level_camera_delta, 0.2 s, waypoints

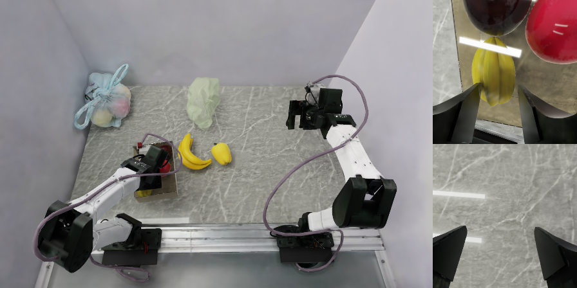R 334 749 565, -11 68 72, 99 5 11, 87. L -244 890 361, -27 87 40, 95 20 22, 48. Camera 950, 2 85 52, 100 -2 0

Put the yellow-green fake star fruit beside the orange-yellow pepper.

R500500500500500500500 L514499511504499499501
